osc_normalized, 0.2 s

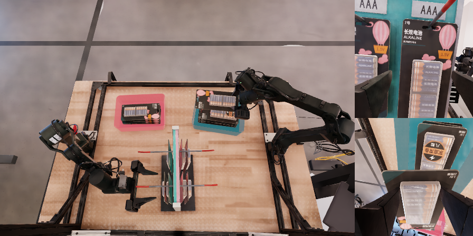R 173 -241 175, 30 34 -89, -95 9 -29, 50. L -204 91 222, 0 -98 20, -100 1 8, 79. Camera -312 -7 1026, 42 2 -91, 1 -100 -1

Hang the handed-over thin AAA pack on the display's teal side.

[0.010, 0.032, 0.016, 0.001, -0.069, 0.019, 0.80, 0.073, 0.000, 0.001, 0.005, 0.070, -0.029, -0.99]
